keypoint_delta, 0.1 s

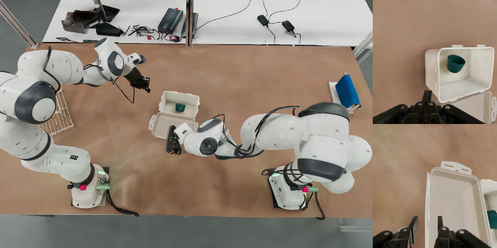R -58 1029 417, -42 80 42, 16 -39 91, 33. L -205 991 693, 47 88 -8, 87 -47 -16, 0. Camera 1182, 1 90 44, 100 -1 0

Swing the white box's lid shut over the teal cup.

R489514508500499504499502496 L500500500
